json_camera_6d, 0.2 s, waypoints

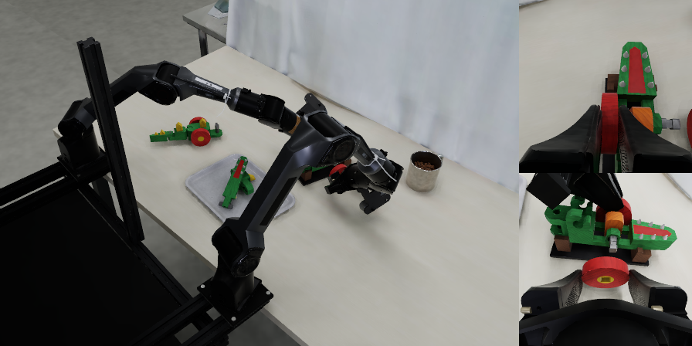R 215 8 1356, -30 -1 95, 86 -42 27, 55. L 166 -83 1405, 63 30 72, 46 61 -65, 14. Camera 967, 0 -74 -68
{"right": {"position": [0.215, 0.008, 1.356], "rotation": [-0.402, -0.905, -0.137, 0.865, -0.425, 0.267], "gripper": 0.055}, "left": {"position": [0.166, -0.083, 1.405], "rotation": [0.632, -0.736, -0.243, 0.455, 0.606, -0.653], "gripper": 0.014}}

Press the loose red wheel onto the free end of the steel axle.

{"right": {"position": [0.212, -0.007, 1.369], "rotation": [-0.359, -0.918, -0.170, 0.884, -0.393, 0.253], "gripper": 0.014}, "left": {"position": [0.166, -0.083, 1.405], "rotation": [0.632, -0.736, -0.243, 0.455, 0.606, -0.652], "gripper": 0.000}}
